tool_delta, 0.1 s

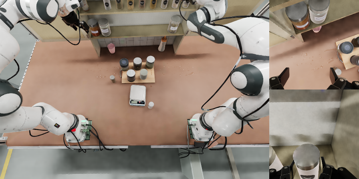R 359 510 867, -1 55 84, 100 -1 2, 49. L -357 573 646, 9 97 24, 94 0 -33, 84. Camera 1048, -1 93 36, 100 1 0

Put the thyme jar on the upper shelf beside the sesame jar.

R492502490501499500516 L500500500500500500501
